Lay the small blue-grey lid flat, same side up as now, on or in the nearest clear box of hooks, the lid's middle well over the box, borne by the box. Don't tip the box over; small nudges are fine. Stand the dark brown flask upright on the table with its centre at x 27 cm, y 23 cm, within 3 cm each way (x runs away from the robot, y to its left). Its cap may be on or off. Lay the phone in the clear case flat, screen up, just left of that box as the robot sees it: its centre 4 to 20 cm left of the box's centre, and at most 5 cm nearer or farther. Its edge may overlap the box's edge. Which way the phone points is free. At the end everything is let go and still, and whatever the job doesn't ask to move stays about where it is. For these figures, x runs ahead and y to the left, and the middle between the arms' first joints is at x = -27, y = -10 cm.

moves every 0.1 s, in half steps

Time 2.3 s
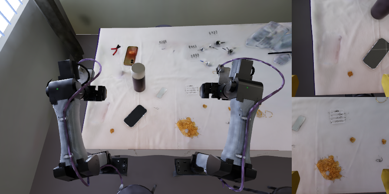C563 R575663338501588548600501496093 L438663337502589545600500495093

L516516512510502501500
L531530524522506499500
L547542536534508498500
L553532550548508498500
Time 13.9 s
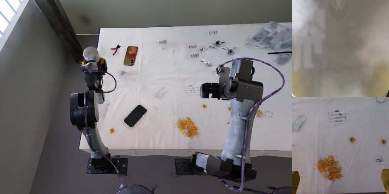C563 R575663338501588548600501496093 L423689408484488598599500516079

L501556496500498500490
L503560492492498499490
L503560490490498497490
L502562488488498498490
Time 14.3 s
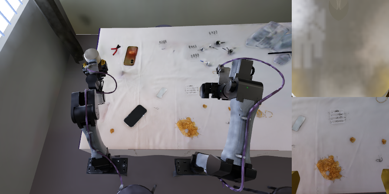C563 R575663338501588548600501496093 L423693409484489598599500516079

L504570487484498498490
L504578487481498496490
L504582485479498497490
L504584485479498497490
L504582485479498497490
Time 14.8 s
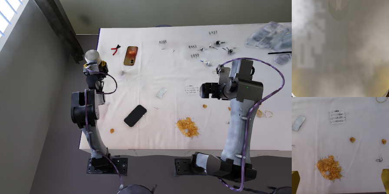C563 R575663338501588548600501496093 L423696408484493598599500516079

L504582485479498497490
L504582485479498497490
L504576485481498496490
L504570485484498498490
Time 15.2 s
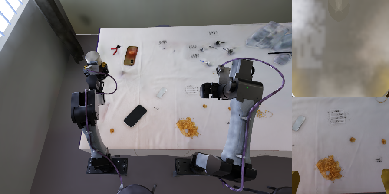C563 R575663338501588548600501496093 L423698408484497599599500516079

L504564485486498498490
L504562485488498498490
L504560485488498498490
L504558485488498498490
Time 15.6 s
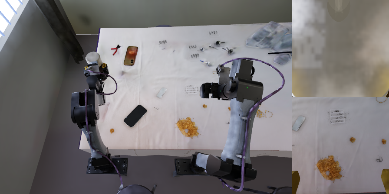C563 R575663338501588548600501496093 L423701408484500599599500516079

L503550490490500499490
L501532494
L500508498
L502506498
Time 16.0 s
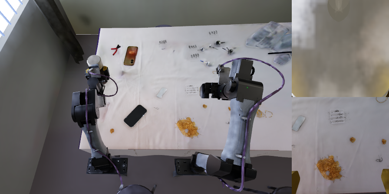C563 R575663338501588548600501496093 L424706407484503599599500516079

L500504498
L498504498
L498504500
L500504500
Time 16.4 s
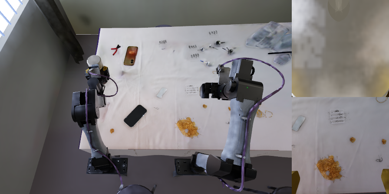C563 R575663338501588548600501496093 L424706406484503599599500516079

L500504500
L500504500
L498504500
L498504500
L500504500
R482520514496506499469 L500504500500498500515
R465540527494512497469 L500504500500498500515
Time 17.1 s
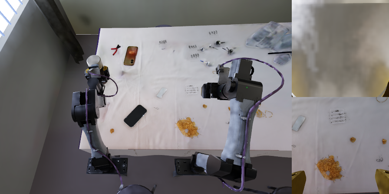C563 R573664339501588547600501496071 L424703406484499599599500516087

R466544531494512497484 L498508500498498498511
R469548538494520497500 L502532482487500496500
R474548546496526497500 L506540465483500496500
R462554549496528497500 L509538448483500496500
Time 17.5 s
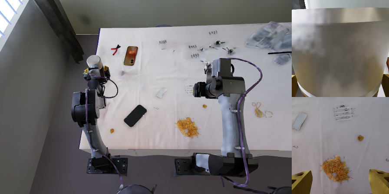C563 R565673343503591541600500492063 L424705404483499599599501517092

R475544540496526499500 L508522457487500496500
R477542539498528498500 L508496453494500497500
R473544542498528498500 L511486444
R460556548496528499500 L513492432492502497500
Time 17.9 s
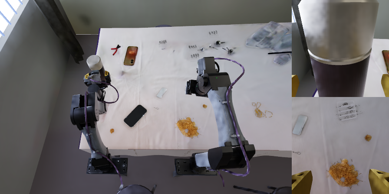C563 R559680349506593537599500484063 L425705396483501599599501517092

R471548538496524499500 L509496448492502497500
R473548538496524499500 L512488450483502496500
R469546538496526499500 L515482444473506495500
R458556546496526499500 L517484431463506493500
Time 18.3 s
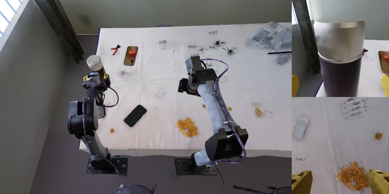C563 R552689354508595531597500476063 L427697388483501599599501517092

R467542539498522498500 L515504446463508493500
R469536540500524498500 L518532449452508490500
R467532545502526500500 L519558445440510490500
R456540552500526500500 L520554435434512488500
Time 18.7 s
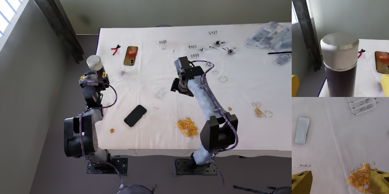C563 R546698359510596525595499467063 L428688381484508598599502516092

R465530543502520500500 L519548443444512489500
R465530543500522500500 L519548445442512489500
R464530545500522500500 L521548447440512488500
R452540553498524500500 L522526439440512488500
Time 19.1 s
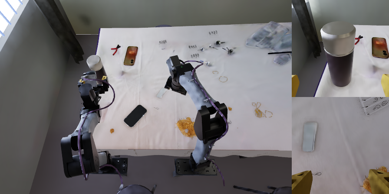C563 R539705366510597522592499460063 L429687374486526596599502513092

R464536537498520498500 L521514447452512490500
R464538533498520498500 L523516443450512488500
R462538537498522500500 L524526436444512489500
R452544547496524501500 L525518426440512488500
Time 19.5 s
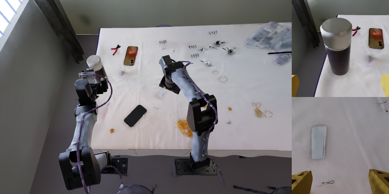C563 R532712372510598518588500453063 L430681369489539591599503510092

R462540533496520499500 L523514432452512488500
R461542527494520499500 L526508422448512489500
R461542525492520501500 L529508410438512488500
R465536525492518501500 L529506414442512487500
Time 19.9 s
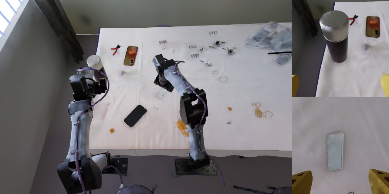C563 R526718379510598518584501446063 L431677364491551586600504507092

R480528505490514499500 L530496403442512487500
R494516485490510497500 L532506391434512486500
R500502482492506497500 L531512397438512488500
R498500484494504497500 L531512399438512488500
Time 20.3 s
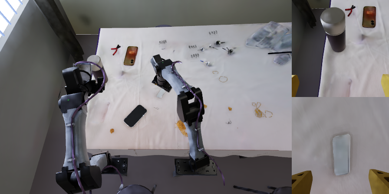C563 R524722381510598516582501442063 L433665356494564577600506503092

R498500486494502497500 L531530399436510486500
R498500486494502497500 L532528403438510486500
R498500488494502497500 L530522407444508487500
R501502492 L528528420454506488500
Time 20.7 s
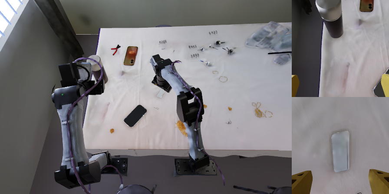C563 R523721380511598514581500442063 L434663350496575566600505500092

R501506494 L527528426456506488500
R503508496 L525528428458504489500
R502506500 L522520435462504489500
L522518435464504491500
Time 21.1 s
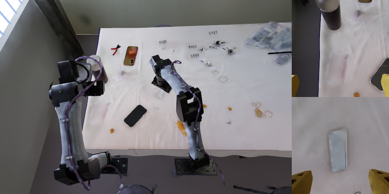C563 R524722379511599512581498441063 L435662347497580560600504499092

L522518435464504491500
L522518435464504491500
L522516435465504492500
L520520439469504492500
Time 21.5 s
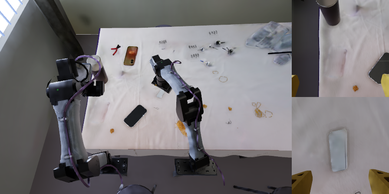C563 R523722379511599512581498441063 L436660344498583555600504497092

L521524445471504492500
L520526449473502491500
L518524451475502491500
L518522453475502491500
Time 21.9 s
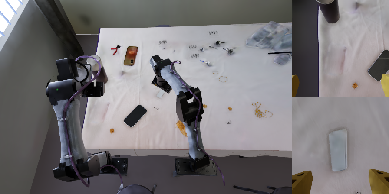C563 R523722379511599512581498441063 L436661343499584554600504497092

L518522453477502493500
L517522457477502493500
L515520462479502493500
L510516466483500494500
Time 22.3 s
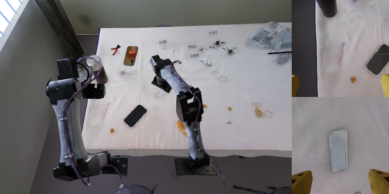C563 R523722379511599512581498441063 L437662340500587549600502496092

L509514475487500496500
L508510481491500495500
L505506489496500497500
L503504494
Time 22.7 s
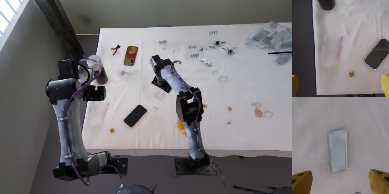C563 R524722379512599512581498441063 L438663337501589545600501496092

hold
hold
hold
hold
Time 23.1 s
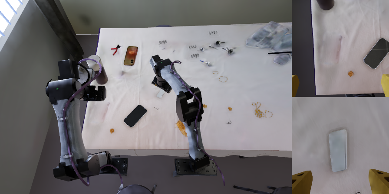C563 R524722379512599512581498441063 L438663337502589545600500495092

hold
hold
R501520504
R499542506502498502500
R501558506
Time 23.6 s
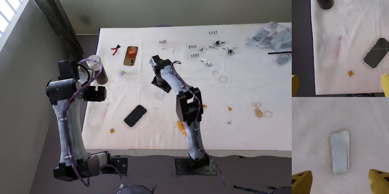C563 R523724380511598513581499441063 L438664337502590544600500495092

R502568500
R502562500
R502546502
R502538500 L501498504
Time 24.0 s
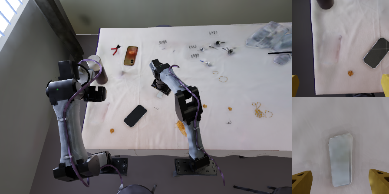C563 R523731380511598513581499441063 L438664337502590544600500495092

R504534498 L501498504
R505536493
R507532491 L499498504
R507532491496496499500 L499498504
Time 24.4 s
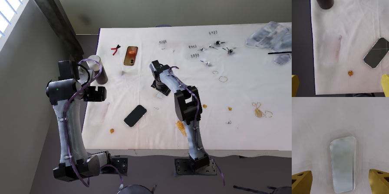C563 R523734381511598514581500441063 L438664337502590544600500495092

R507532491496496499500 L498498502
R507534491496496499500
R507532489494496499500
R506528487494498499500
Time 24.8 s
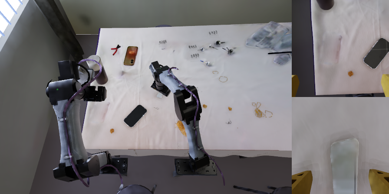C563 R523736381511598514581500442063 L438663337502589545600500495092

R506522487
R507518489
R507516489
R506516487
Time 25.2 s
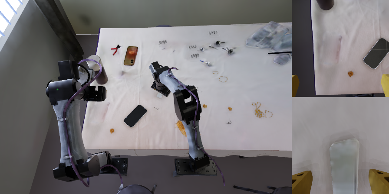C563 R523737381511598514581499442063 L438663337502589545600500495092

R507514489
R503510492
R502504498
hold
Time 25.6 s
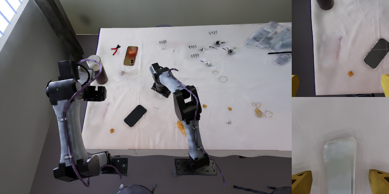C563 R523738380512599513582498442063 L438663337502589545600500495092

hold
hold
R498500498500500500460
R498500498500500500460
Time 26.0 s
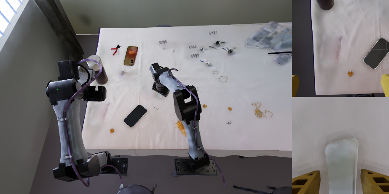C563 R523739380511598513582499443037 L438663337502589545600500495092

R500500498500500500478
R502500498500500500491
R502500498500500500491
R499500496500500500491
R499472496
R502444498
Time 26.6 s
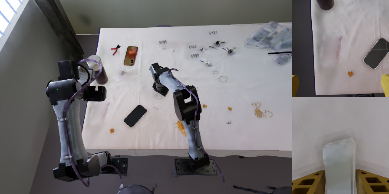C563 R523739380511598513582498443031 L438663337502589545600500495092

R526414501500492500490
R547384504500484500490
R569382515504474503490
R584384523509470505490
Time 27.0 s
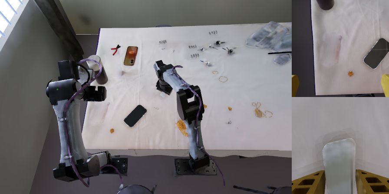C563 R530733379512599509586495449031 L438663337502589545600500495092

R583398521511466505490
R581422516509462505490
R578442510506458503490
R576454508506458503490
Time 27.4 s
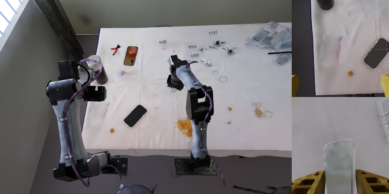C563 R545727381509599510593495463031 L438663337502589545600500495092

R577456516509458505490
R578452522513456506490
R574448529515458506490
R574456529517458506490
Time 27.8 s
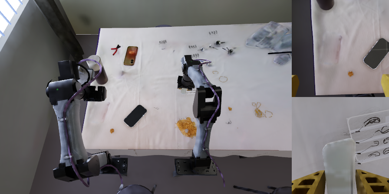C563 R559728381506599508598496480031 L438663337502589545600500495092

R570462529517458504490
R560468528517462504490
R544482525515468504490
R525496523515476504490
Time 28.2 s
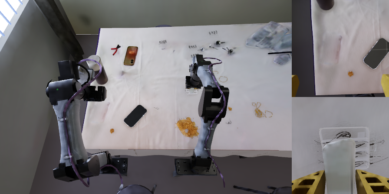C563 R570729382503599511600497495031 L438663337502589545600500495092

R515506520513482504490
R507502521512488502490
R505500524512492502490
R503500524510496503490
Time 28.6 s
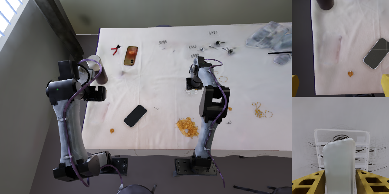C563 R571732383503599512600497501031 L438663337502589545600500495092

R503504520508498503490
R502508518508500503490
R502514514506500503490
R502516514506500503490
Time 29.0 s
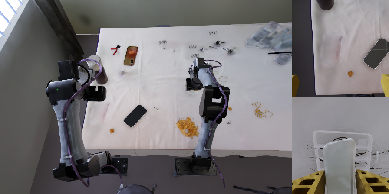C563 R571734383503599513600497502031 L438663337502589545600500495092

R502510516506500503490
R502504518506500503490
R502500516506500503490
R502498516506500503490
